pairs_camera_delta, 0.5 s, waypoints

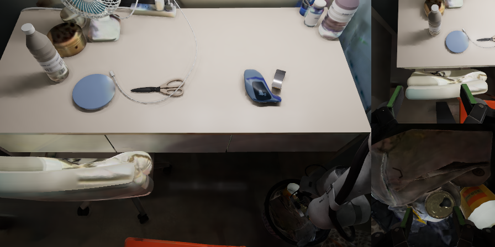R 506 357 1105, -1 58 82, -38 -76 53, 67. L -445 -93 395, 0 -5 100, 100 0 0, 90. Camera 1445, -1 -46 -89

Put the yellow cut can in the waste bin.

R: position x=-2 y=-18 z=-34 rotation rx=+0.0 ry=+0.3 rz=+0.3 grip=-1 | L: grip=-1
